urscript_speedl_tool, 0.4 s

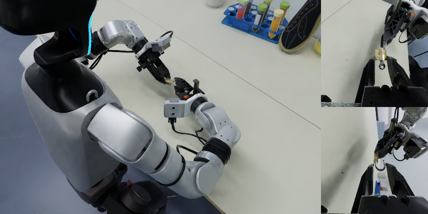R 47 571 525, -48 19 86, 1 -98 22, 23. L 14 581 556, 62 55 -56, -52 -24 -82, 23. Camera 669, 0 79 61, 100 0 0

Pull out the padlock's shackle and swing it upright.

speedl(in_tool([-0.005, -0.002, -0.002, 0.01, -0.02, 0.01]), a=5) # right
rq_move(136) # right
speedl(in_tool([-0.001, 0.001, -0.001, 0.00, 0.00, -0.01]), a=5) # left
rq_move(255) # left
